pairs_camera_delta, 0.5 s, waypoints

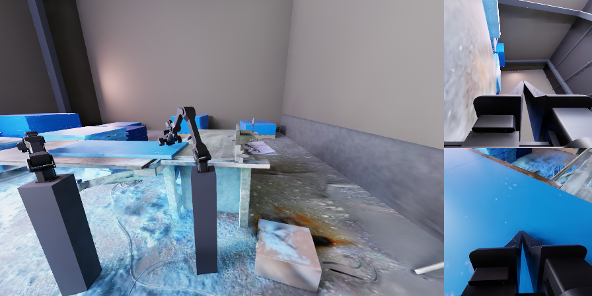R -455 -25 1303, -47 49 74, 77 -18 61, 0. L -1480 -63 1208, -76 -37 53, 16 -90 -40, 0. Camera 378, 0 -96 -28

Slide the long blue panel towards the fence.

R: position x=+2 y=+7 z=+1 rotation rx=-1.3 ry=+0.0 rz=-0.8 | L: position x=+4 y=-4 z=-5 rotation rx=-0.1 ry=+0.6 rz=+0.0
